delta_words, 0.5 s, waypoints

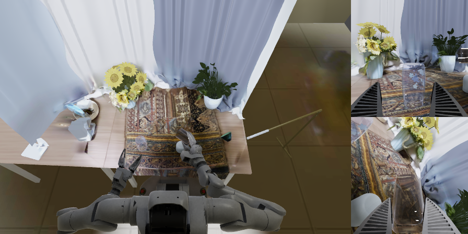R 64 1212 620, -30 34 89, 37 -82 44, 69. L -278 1280 544, 31 -4 95, 95 1 -31, 109. Camera 1365, 0 84 54, 100 0 0

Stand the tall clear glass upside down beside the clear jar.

R left 41 up 7 away 4 tipaway 9 ccw 22 tipright 26 close 41 L right 0 tipaway 0 open 2
